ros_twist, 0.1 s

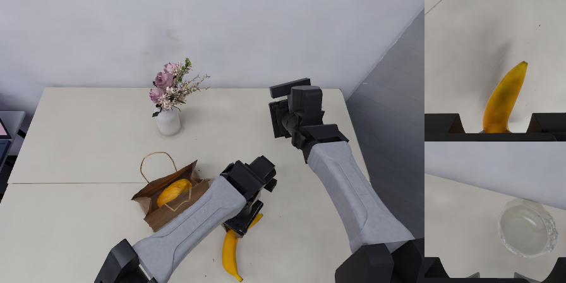R 524 -227 144, 75 -4 -66, 13 -97 21, 47. L 229 -54 81, -14 -13 -98, -59 -79 19, 24. Camera 150 -1 751, 47 0 -88, -1 -100 0

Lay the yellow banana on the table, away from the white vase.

right_twist: {linear: {x: 0.111, y: 0.000, z: -0.040}, angular: {x: -0.11, y: 0.04, z: 0.06}}
right_gripper: {position: 0.045}
left_twist: {linear: {x: 0.001, y: -0.001, z: -0.084}, angular: {x: 0.00, y: 0.00, z: 0.00}}
left_gripper: {position: 0.000}
